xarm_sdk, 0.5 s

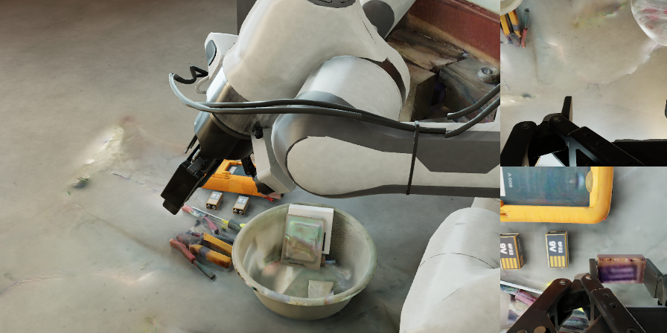R 449 -119 72, 0 -1 -100, -98 -20 0, 48. L 346 320 402, 49 -1 -87, -2 100 -3, 87. Camera -38 843 896, 40 -71 -58, -87 -49 0
right.set_servo_cartesian([449.2, -119.4, 71.8, -180.0, -0.4, -78.5])
right.set_gripper_position(463)
left.set_servo_cartesian([346.2, 319.5, 402.4, -178.3, 29.0, -178.0])
left.set_gripper_position(849)

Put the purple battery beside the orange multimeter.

right.set_servo_cartesian([450.5, -118.0, 33.5, -180.2, 0.0, -78.4])
right.set_gripper_position(69)
